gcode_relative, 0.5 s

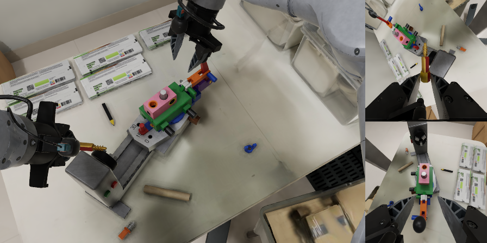R 521 -190 227, -12 41 -90, 97 25 -1, 49. L 426 109 252, 24 -33 -91, -78 50 -38, 21. Camera 117 23 809, 41 -21 -89, -47 -89 0

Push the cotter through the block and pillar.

T1 G91 G1 X0.6 Y0.4 Z-0.2 A0.0 B0.0 C0.0 S49.8
T2 G91 G1 X45.0 Y-38.4 Z5.3 A-2.4 B-3.4 C-7.2 S0.0
